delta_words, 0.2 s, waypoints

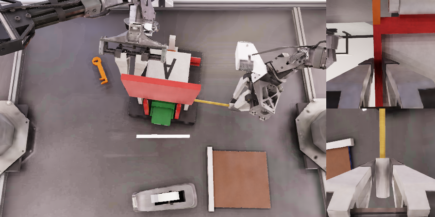R 197 699 226, -54 80 -27, 12 38 92, 14. L -69 637 254, -11 54 -83, 99 0 -13, 8. Camera 798, 1 96 30, 100 -1 0

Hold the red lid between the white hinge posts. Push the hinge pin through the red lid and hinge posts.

R left 7 down 1 away 1 tipaway 0 close 14 L right 1 down 2 tipaway 0 close 8
